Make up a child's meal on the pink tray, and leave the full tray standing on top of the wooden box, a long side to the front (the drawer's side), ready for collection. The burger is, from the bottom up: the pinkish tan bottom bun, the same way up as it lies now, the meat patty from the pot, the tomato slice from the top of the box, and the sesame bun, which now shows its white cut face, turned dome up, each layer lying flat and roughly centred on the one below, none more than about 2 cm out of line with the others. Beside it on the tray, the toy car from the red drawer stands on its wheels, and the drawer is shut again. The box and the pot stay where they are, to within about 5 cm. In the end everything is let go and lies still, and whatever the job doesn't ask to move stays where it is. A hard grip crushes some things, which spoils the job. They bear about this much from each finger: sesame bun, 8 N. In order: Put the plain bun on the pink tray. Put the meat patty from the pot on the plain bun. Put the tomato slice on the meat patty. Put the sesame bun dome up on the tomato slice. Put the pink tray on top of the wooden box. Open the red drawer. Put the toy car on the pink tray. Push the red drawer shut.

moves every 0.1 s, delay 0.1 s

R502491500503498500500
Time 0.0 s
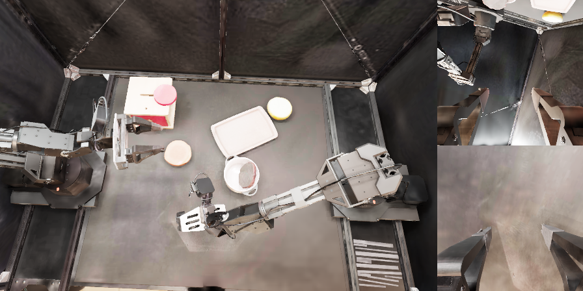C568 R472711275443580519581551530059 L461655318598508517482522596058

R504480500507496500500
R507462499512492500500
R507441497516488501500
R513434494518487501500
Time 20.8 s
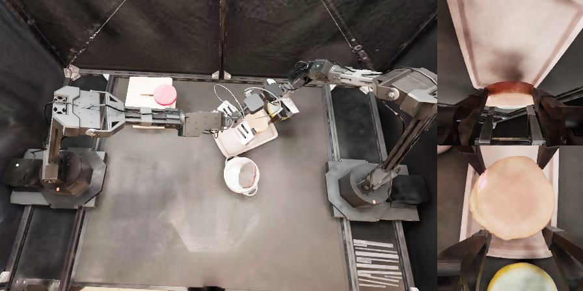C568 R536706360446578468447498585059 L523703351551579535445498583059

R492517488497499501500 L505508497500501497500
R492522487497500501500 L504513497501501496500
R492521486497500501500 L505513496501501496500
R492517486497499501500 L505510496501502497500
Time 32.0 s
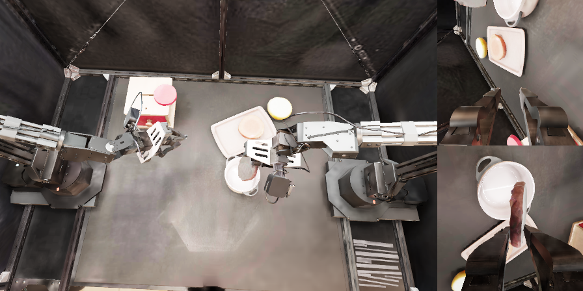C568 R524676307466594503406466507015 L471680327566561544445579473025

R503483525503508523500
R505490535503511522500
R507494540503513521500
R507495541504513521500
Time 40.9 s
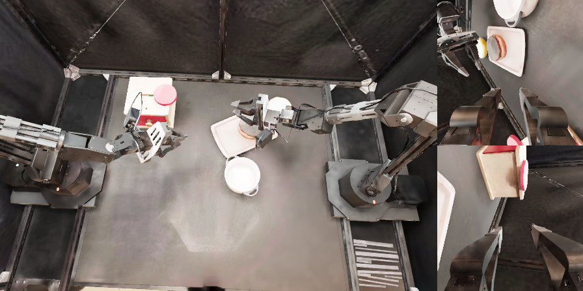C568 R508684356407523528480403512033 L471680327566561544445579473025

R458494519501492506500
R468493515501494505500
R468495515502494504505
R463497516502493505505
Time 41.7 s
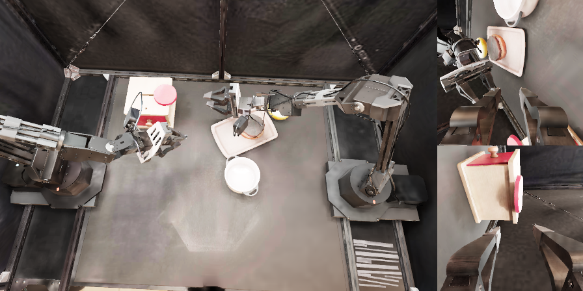C568 R485686365402516511484401505038 L471680327566561544445579473025

R477494512502496504500
R480493511502497504500
R483492510501498504500
R486492509501498504500
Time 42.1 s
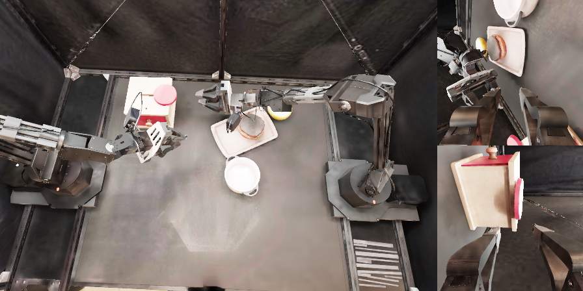C568 R479687367401514506486401502038 L471680327566561544445579473025

R488491508501498504500
R488491509501499503500
R488491509501499503500
R488491508501499503500
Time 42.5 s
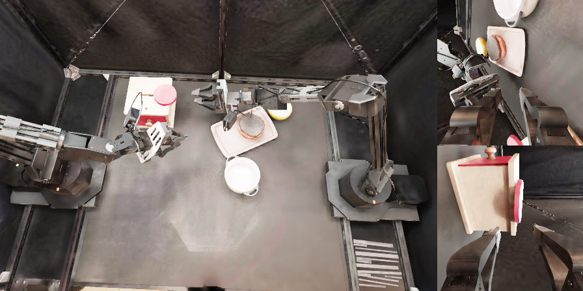C568 R476688368401513503487401501038 L471680327566561544445579473025

R491491507501499503500
R494490506
R496490506
R496490506
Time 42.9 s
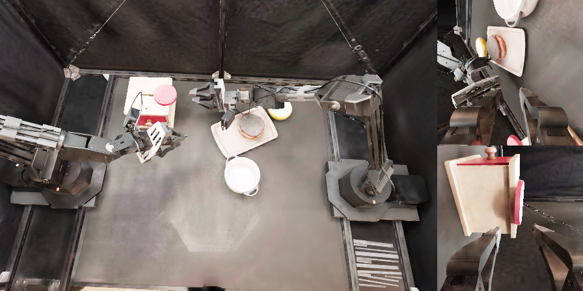C568 R474688369401513502487401500038 L471680327566561544445579473025

R496490506
R497492504
R499494503
R499497501
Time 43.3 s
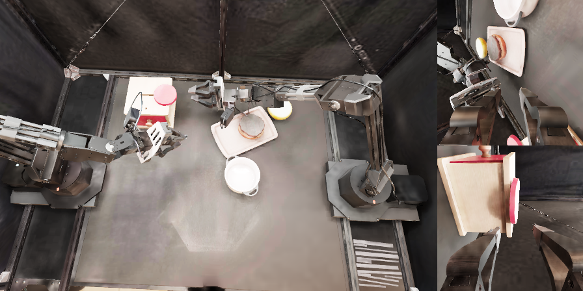C568 R473686370401511502489401500038 L471680327566561544445579473025

R499498501
hold
hold
hold
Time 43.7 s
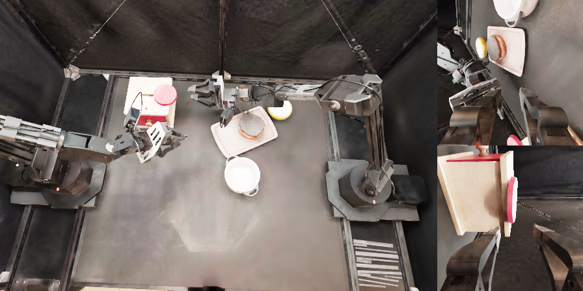C568 R473686371401510502490401500038 L471680327566561544445579473025

hold
R496502500
R491502500
R482506499
R478508498
R480506495
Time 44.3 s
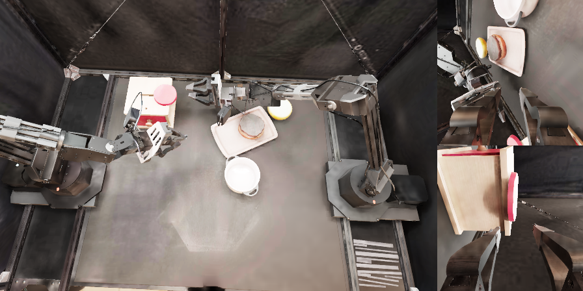C568 R470687373401510503490401500038 L471680327566561544445579473025

R481504494
R483503495
R484502496
R488501495
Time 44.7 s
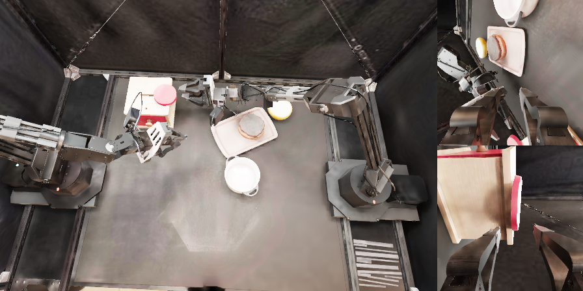C568 R464688373401510503490401500038 L471680327566561544445579473025

R490501494
R490500494
R489501495
R489501494
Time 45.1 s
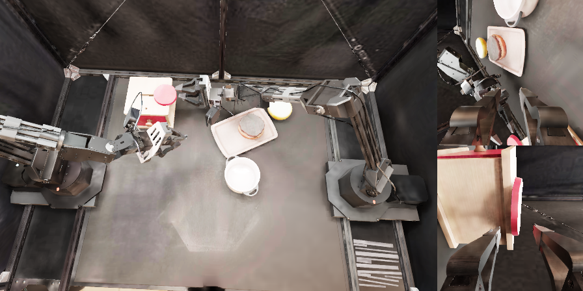C568 R461688373401510503490401500038 L471680327566561544445579473025

R489501494
R492500493500499500494
R495500493500499500494
R497500494501499499488
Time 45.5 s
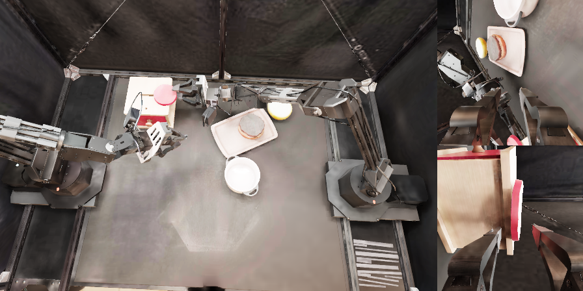C568 R459688373401510503490401501036 L471680327566561544445579473025

R497499495501499499488
R497499495501499500488
R497499495500499500488
R498498496500499500489
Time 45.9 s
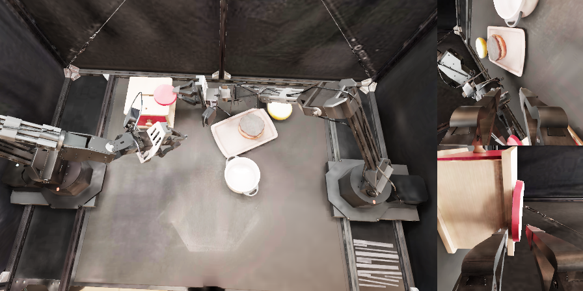C568 R459689373401511503489401501020 L471680327566561544445579473025

R498499496500499500492
R499499498501500500494
R499499498500500500495
R500500499500500500495
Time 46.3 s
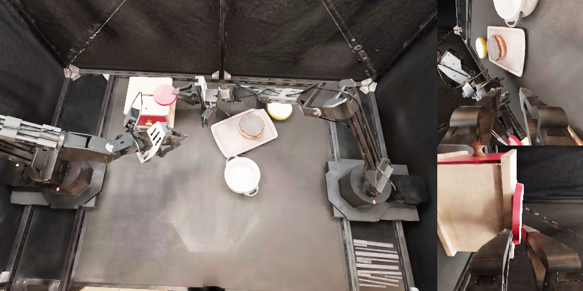C568 R458688372401511503489401501009 L471680327566561544445579473025

R500500500501500500495
R500499500501500500504
hold
hold
hold
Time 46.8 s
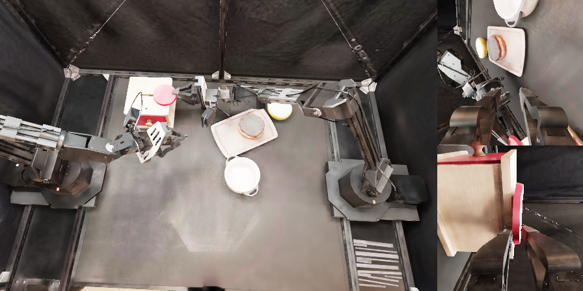C568 R458688372401511503489401500009 L471680327566561544445579473025

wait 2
R502494500
R504489499
R513479498
R521470497499501501500
R531470497497504502500
R538474496496506502500
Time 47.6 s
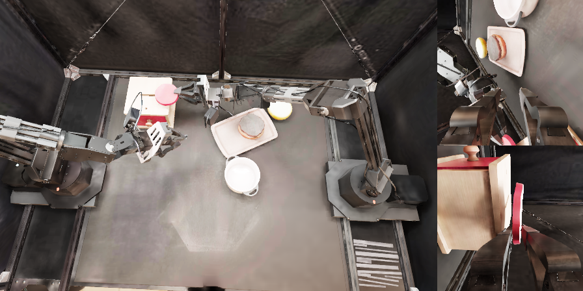C568 R462683369401511503489401500009 L471680327566561544445579473025

R543479497497508502500
R531485500498506501500
R531486500498507501500
R536487498498508501500
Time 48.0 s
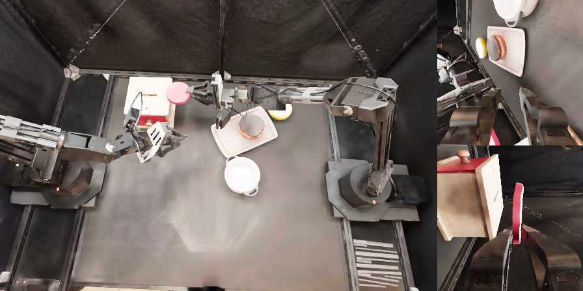C568 R471677366401510508490401503009 L471680327566561544445579473025

R543484497498509502500
R532490500498506502500
R533495499498507501500
R539499498498508500500
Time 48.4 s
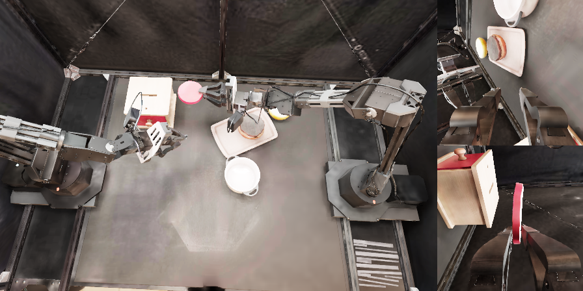C568 R482673364402509515492400504009 L471680327566561544445579473025

R545498496498510500500
R533499498498507500500
R532504498497507499500
R537510497497508498500
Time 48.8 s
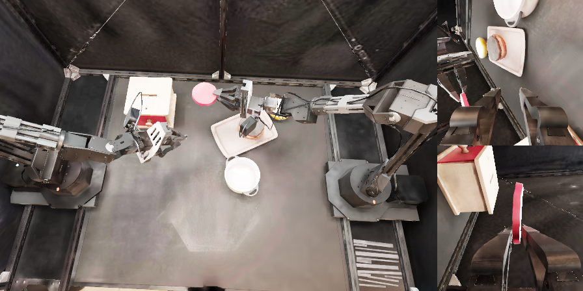C568 R493671361403509523492400506009 L471680327566561544445579473025

R543513496497510497500
R532511498498507498500
R531516497497507496500
R535521497497508495500
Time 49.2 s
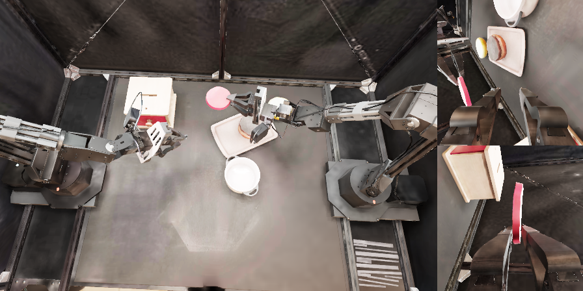C568 R505673358406512532490401508009 L471680327566561544445579473025

R540526495497509494500
R529520497498507496500
R528521496498507495500
R532525495498507494500
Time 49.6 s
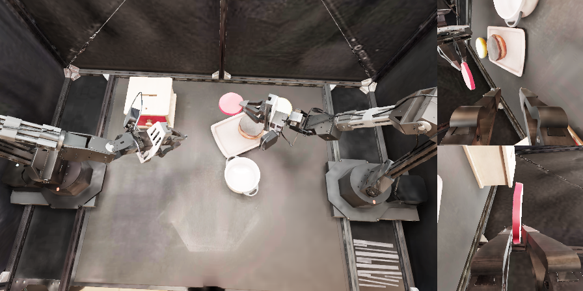C568 R515679356410517539486402511009 L471680327566561544445579473025

R535528493497508493500
R527523494497506494500
R524520494498505494500
R522519494499504494500
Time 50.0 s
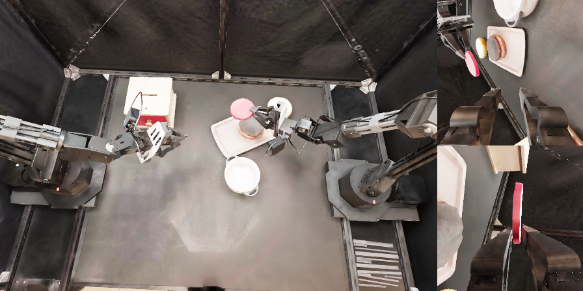C568 R524685355414524546481403514009 L471680327566561544445579473025

R521519494499503495500
R518517495498503495500
R516515496498503496500
R514514496498502496500
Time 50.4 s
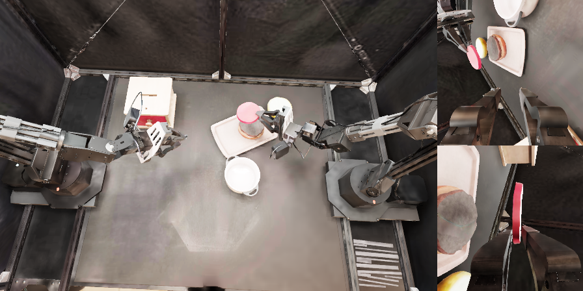C568 R529689353417527549477404515009 L471680327566561544445579473025

R513514495499502496500
R512513496499502496500
R512513495498501496500
R512513496498501497500
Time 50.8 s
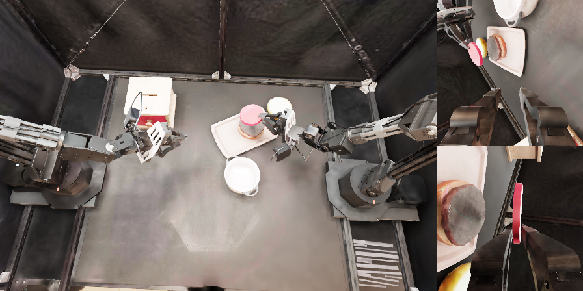C568 R532691352419530551475404516009 L471680327566561544445579473025

R510511497499501497500
R508510498499501497500
R507509498
R506510498
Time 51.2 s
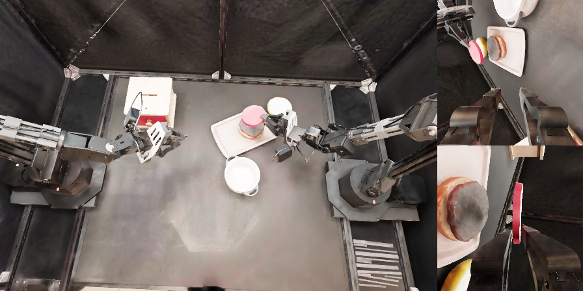C568 R533691352420530552474405516009 L471680327566561544445579473025

R506509498
R506509498
R505508498
R503505499
